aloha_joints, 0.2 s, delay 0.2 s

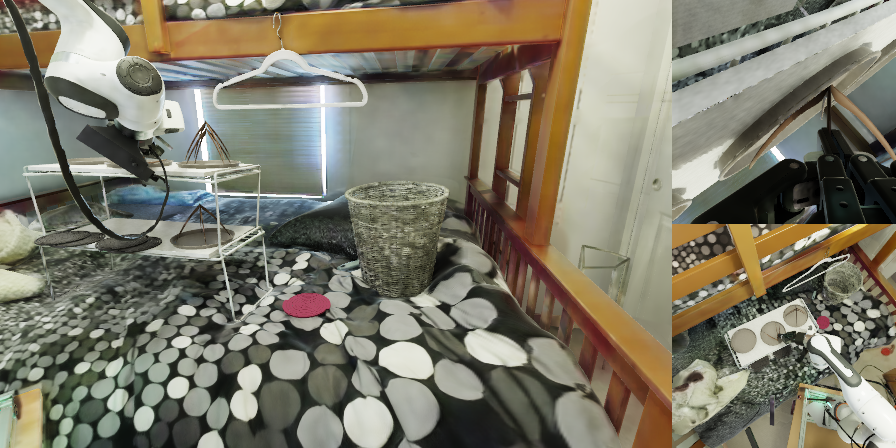R joints 42 -6 5 -130 93 145 -69, 528 -373 502, 90 -4 -44, 34 68 64, 4. Camera -498 -238 587, 77 -56 -31, -60 -80 -2
[0.732, -0.111, 0.092, -2.261, 1.619, 2.526, -1.199, 0.05]

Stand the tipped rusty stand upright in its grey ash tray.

[0.718, -0.156, 0.095, -2.221, 1.457, 2.502, -0.821, 0.00]
